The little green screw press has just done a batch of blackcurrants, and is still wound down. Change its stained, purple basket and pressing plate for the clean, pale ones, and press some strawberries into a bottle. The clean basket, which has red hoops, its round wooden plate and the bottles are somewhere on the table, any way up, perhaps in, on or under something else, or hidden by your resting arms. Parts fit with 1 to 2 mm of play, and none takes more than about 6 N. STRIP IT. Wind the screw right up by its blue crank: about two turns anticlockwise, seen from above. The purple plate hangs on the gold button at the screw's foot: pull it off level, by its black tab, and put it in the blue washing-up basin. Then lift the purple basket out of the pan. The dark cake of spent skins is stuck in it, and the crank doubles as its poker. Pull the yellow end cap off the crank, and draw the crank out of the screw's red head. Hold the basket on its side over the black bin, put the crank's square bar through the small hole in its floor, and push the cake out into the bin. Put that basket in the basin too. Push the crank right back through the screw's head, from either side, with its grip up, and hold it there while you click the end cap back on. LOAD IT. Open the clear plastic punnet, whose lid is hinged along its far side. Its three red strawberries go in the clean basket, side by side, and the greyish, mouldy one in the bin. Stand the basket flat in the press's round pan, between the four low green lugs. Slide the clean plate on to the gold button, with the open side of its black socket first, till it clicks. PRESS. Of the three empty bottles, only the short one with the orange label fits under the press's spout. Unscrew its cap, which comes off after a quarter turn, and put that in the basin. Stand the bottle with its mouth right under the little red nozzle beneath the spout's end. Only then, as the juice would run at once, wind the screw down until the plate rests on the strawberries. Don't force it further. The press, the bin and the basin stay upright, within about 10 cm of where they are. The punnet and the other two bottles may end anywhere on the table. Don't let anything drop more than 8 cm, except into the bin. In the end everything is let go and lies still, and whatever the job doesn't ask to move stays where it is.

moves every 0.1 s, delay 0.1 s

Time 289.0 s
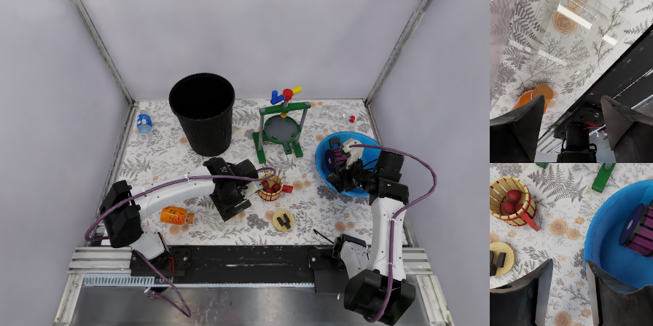C559 R570695359447554566579502562039 L478712332505599509547506412064

R481516501504482501500 L466494495498518500500
R478520501503479501500 L456494494497519501500
R482516500502483501500 L466493495498515501500
R482517500502483502500 L466493496498516501505
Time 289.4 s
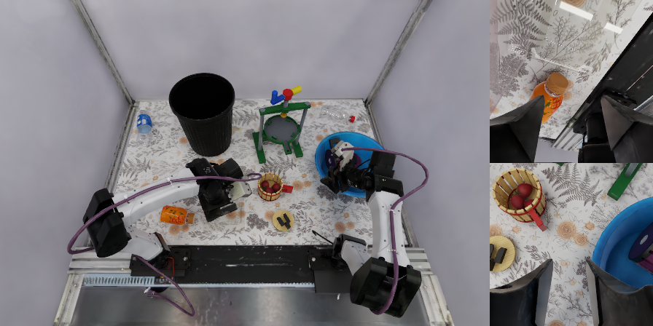C559 R566700360438554557568501573039 L467711332505600508534506406064

R482518499503482502500 L464496496497518501505
R478520498503480502500 L456498496496520502500
R476523498502478503505 L452498498497521501506
R476523498502478503505 L453498499497524501506
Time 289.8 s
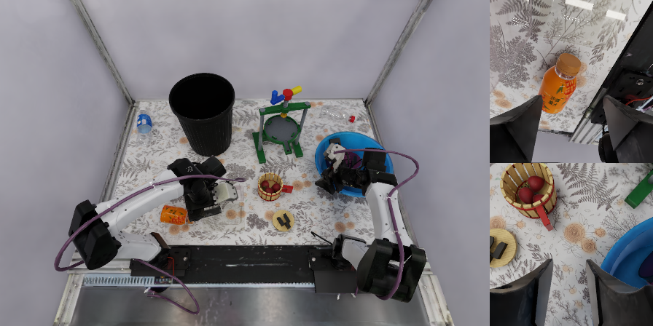C559 R562707360430554547556502583040 L455711333505600507521505402070

R477522498503478503500 L455501499496524501500
R476522498503478503500 L457504501496525501507
R477521497503479504500 L461505502496525501506
R479518497503481504500 L467506502496523500500
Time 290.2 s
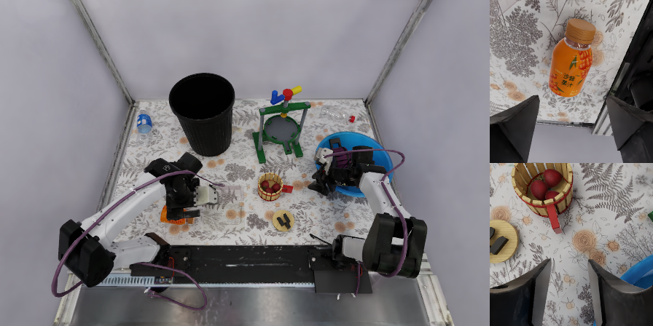C559 R556715361422555532539503592044 L440712335503600505505505400080

R482513498503484504500 L474504502496521499500
R483509499503487504500 L483507500496518499500
R483506500503490504500 L490508498497515499500
R484504501503492504500 L496509497497512498500
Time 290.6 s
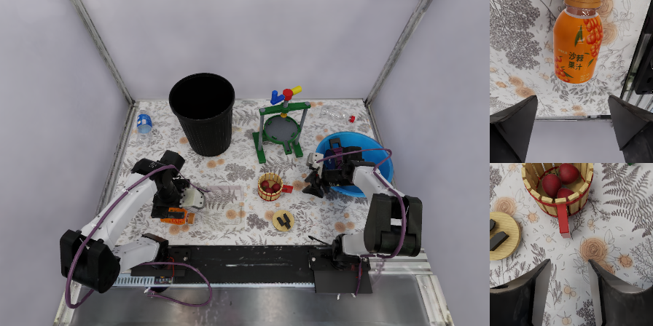C559 R552721360419555522527502596044 L432715337502600501490502401080

R486503501503494504500 L498507499499508498500
R488504499501495505500 L499506501500506497500
R488505497500495505500 L500506501500505497500
R488506495498496505500 L500506501500504497500
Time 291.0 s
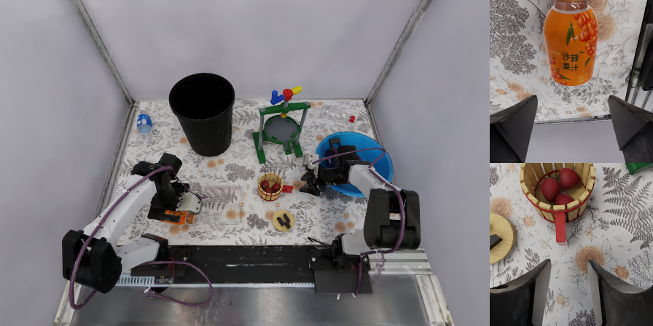C559 R550722362418554521524499597044 L430718336501600500483500401080

R488507493498495504500 L500505502500503497500
R489505492498496504500 L501503501500503497500
R492503492497497504500 L502501500500502497500
R493502491497498504500 L504500500500502497500
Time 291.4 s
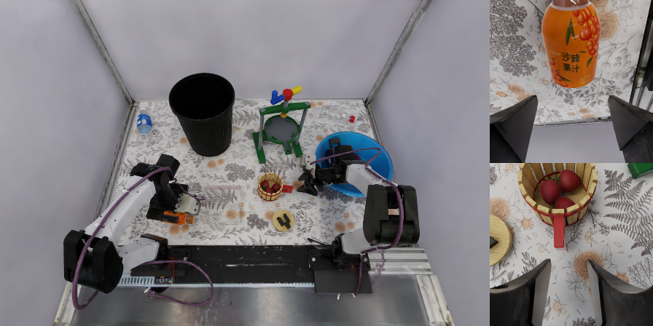C559 R548724363418554519521498598044 L429719337502600500481501402080

R494501491497498504500 L504499499
R494501491497498504500 L504499498
R495501490496498504500 L504499498
R495501491496499504500 L503499498
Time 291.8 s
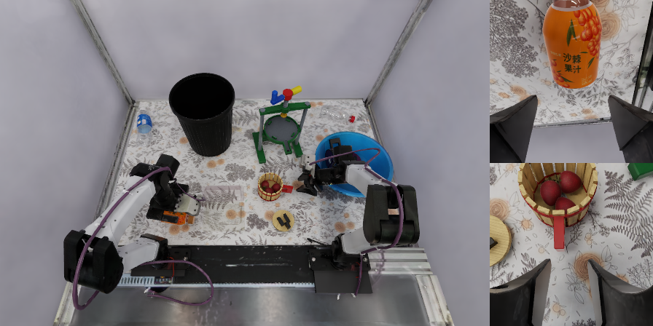C559 R548724363417553519521498598044 L429719337502600501480501402080

R496501493497499503500 L502499498
R498500494498499502500 L501499498
R499500497
hold
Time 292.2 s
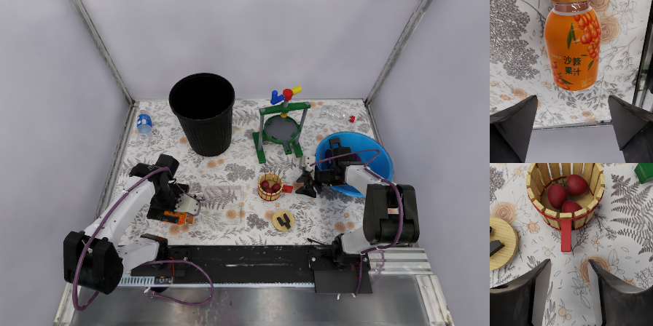C559 R547724361416551517519500598044 L430719337505600501480502402080

hold
hold
hold
hold
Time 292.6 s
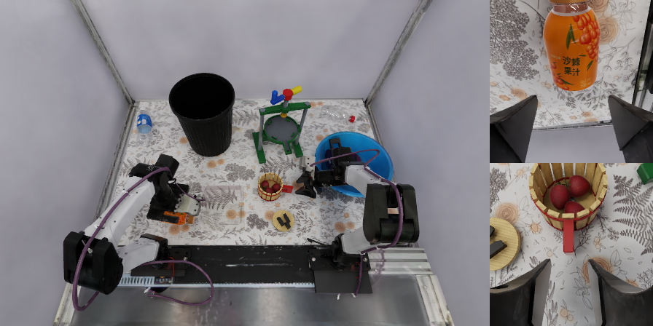C559 R547724360415551516519501598044 L430719337505600500480501402080

hold
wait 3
R493506502
R486510502
R482514503
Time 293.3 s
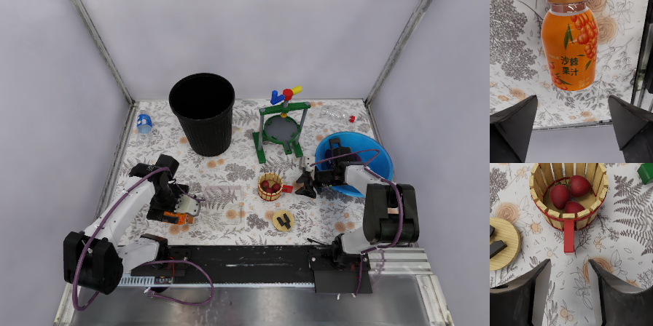C559 R545725360415551515518501598044 L430719337504600500480501402080

R488511504
R493510509501503499500
R496509511502503498500
R495511509501503498500
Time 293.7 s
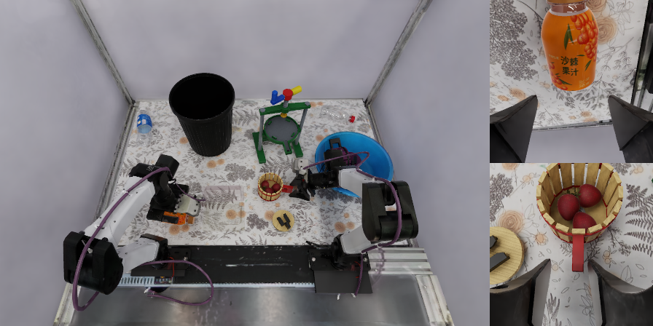C559 R541727360414549513516502599044 L430719337504600500480501402080

R497510507501503498500
R498509507501503498500
R498509508502503498500
R497510508502503497500
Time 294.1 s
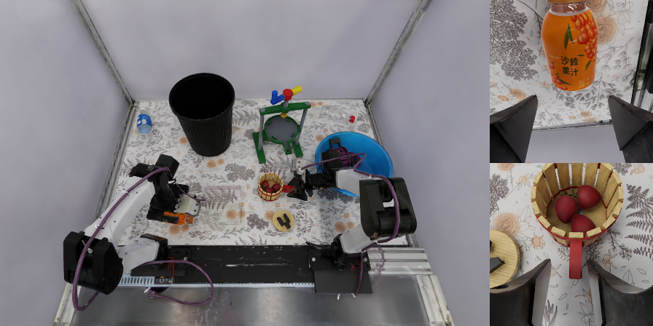C559 R539730360414549513516502599044 L430719337504600500480501402080

R497511506501503497500
R499508507501503497500
R501506507502504497500
R502504507502503498500
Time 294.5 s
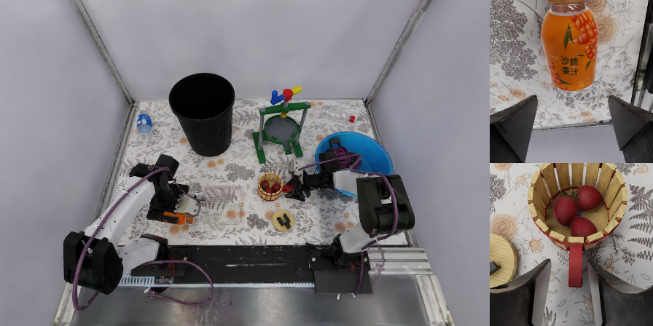C559 R538732360414549513516503599044 L430719337504600500480501402080

R502503506502503498500
R502502506502503498500
R502502506502503498500
R502502504501502498500
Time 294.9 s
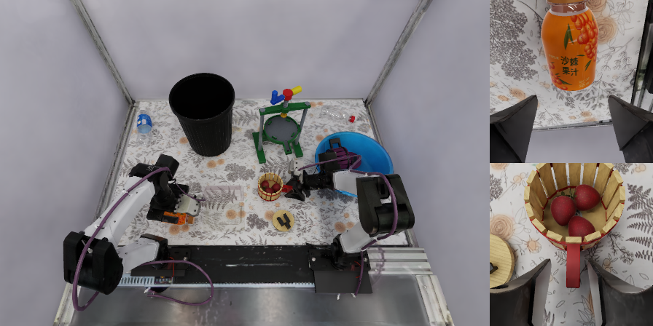C559 R538732361414550514517502598044 L430719337504600500480501402080

R502502503
R501501502
hold
hold
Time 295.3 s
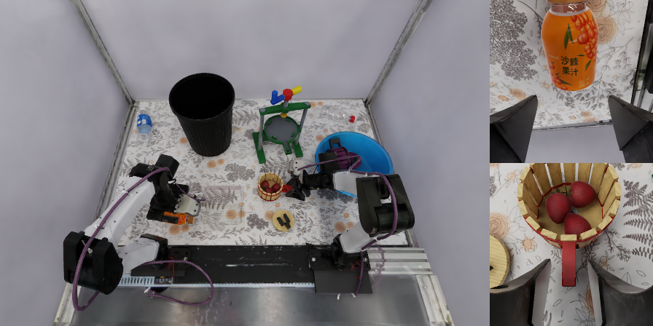C559 R539733362415551516519501598044 L430719337504600500480501402080

R500500500500500500460
R499499500500500500460
R499499500500500500468
R500500499500500500489
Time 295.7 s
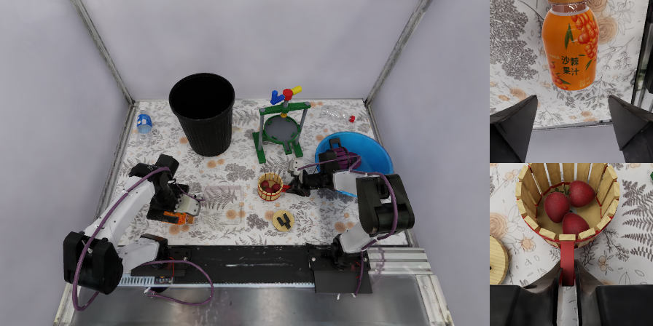C559 R539733362415551516519500598012 L430719337504600500480501402080

R500500499499500500489
R500500499499500500489
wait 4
R500490499
R500481499
R503461497499504500490
R505443497501508500490
R508430496503515501490
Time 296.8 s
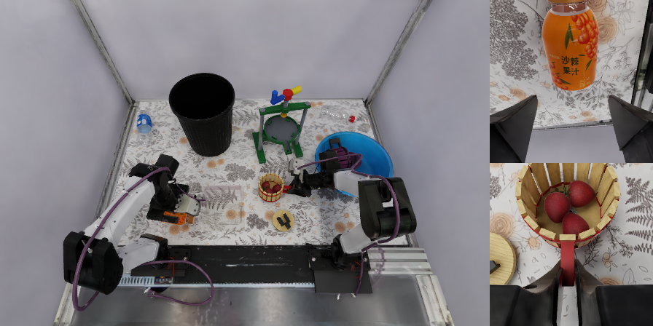C559 R540727360417554517522503598012 L430719337504600500480501402080

R511426494503521502490
R515432490500525502490
R517438489497527501490
R519443492496529501490
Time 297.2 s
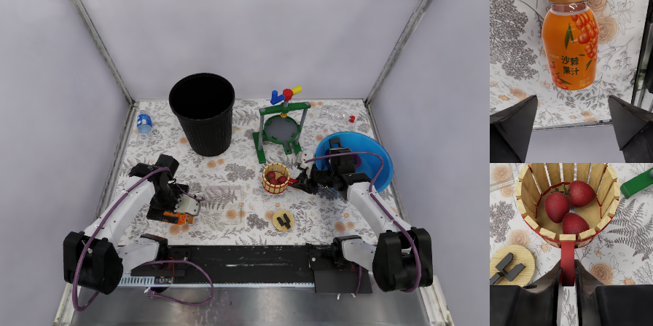C559 R542707356422552535540499592012 L430719337504600500480501402080

R520445495497530501490
R520450496498530500490
R521453497499530500490
R521459499500530500490
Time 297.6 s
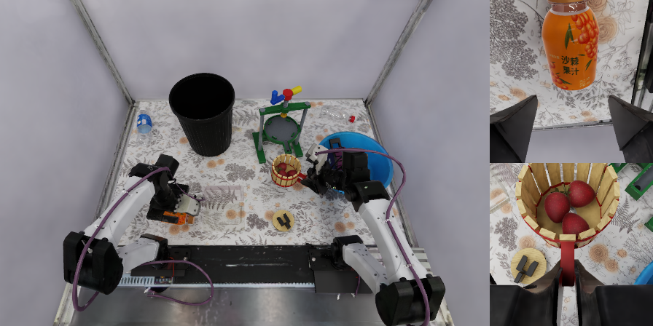C559 R548693353434554553563501577012 L430719337504600500480501402080

R522463501501530500490
R523466505502531500490
R523465508504532499490
R517469518505526500490
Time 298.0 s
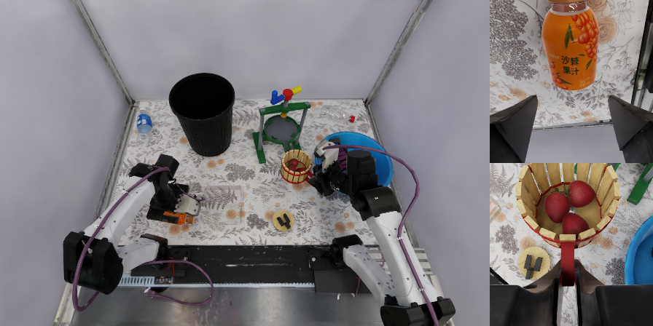C559 R553687351451558565581503559012 L430719337504600500480501402080

R511471526507519500490
R506476534508513501490
R501478538509509501490
R496481544511506501490
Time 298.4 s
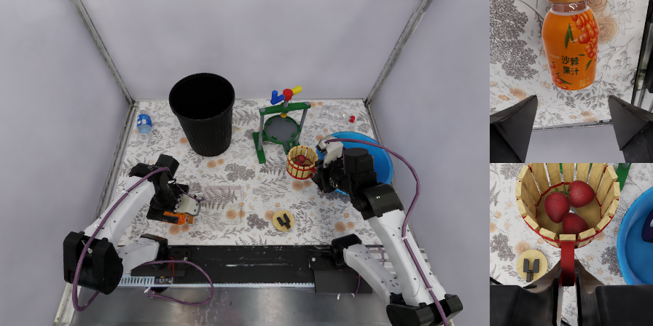C559 R555687354461563568588503547012 L430719337504600500480501402080

R492479550514504502490
R490478555516503503490
R488478556517502503490
R488480553517501504490
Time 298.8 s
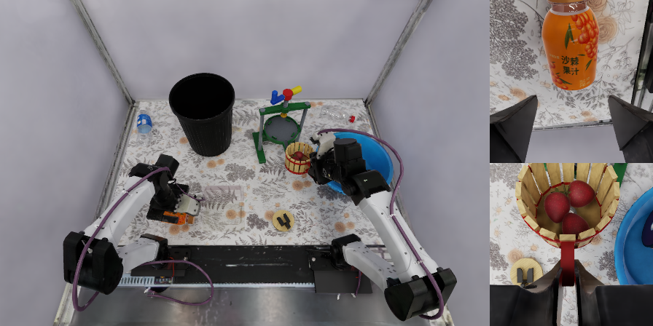C559 R553692363464565566589504545012 L430719337504600500480501402080

R489481549517501504490
R500500500500500500490
R500500500500500500490
R502498496
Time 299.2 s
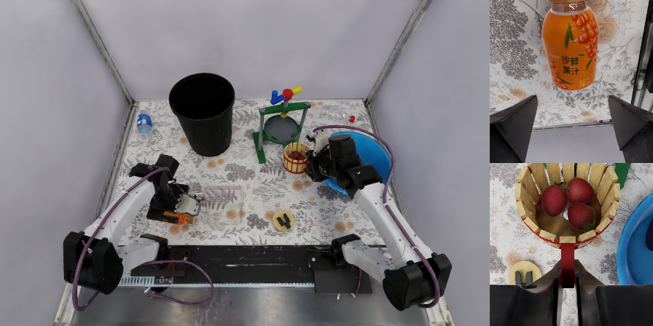C559 R553695363465570562589505545012 L430719337504600500480501402080

R501496500
R500493505505500501490
R499491507506500501490
R499490508506500501490
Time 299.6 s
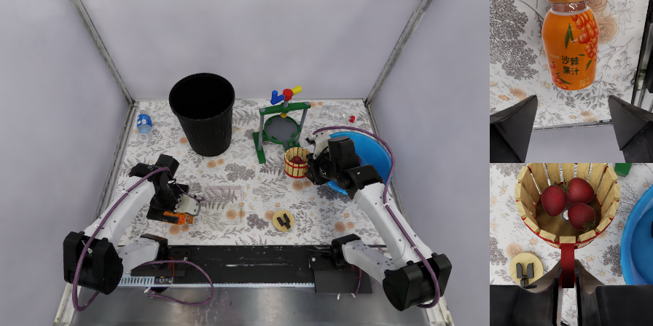C559 R553697361465573559589506545012 L430719337504600500480501402080

R499489508507500501490
R499490508506500501490
R499490508506500501490
R499492508505500501490
R499494507504500501490
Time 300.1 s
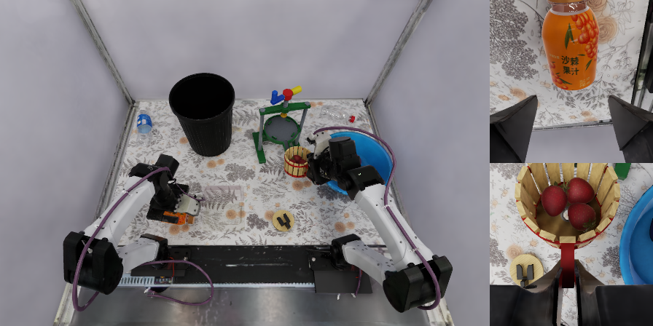C559 R553695362465571561589506545012 L430719337504600500480501402080

R500496505
R500498502
R500499501
hold
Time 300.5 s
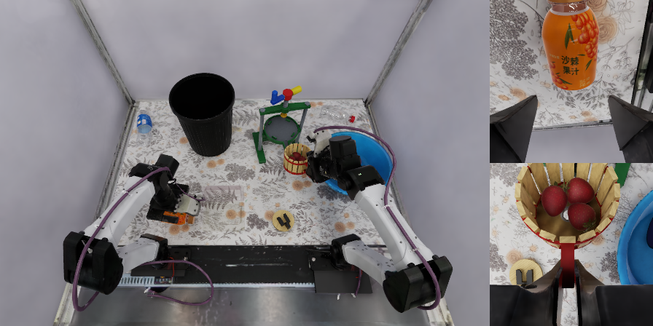C559 R553694363464569563589505545012 L430719337504600500480501402080

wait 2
R502498494502500499490
R504494490505500499490
R506491486507501499490
R508491485508502499490
R506490490507501499490
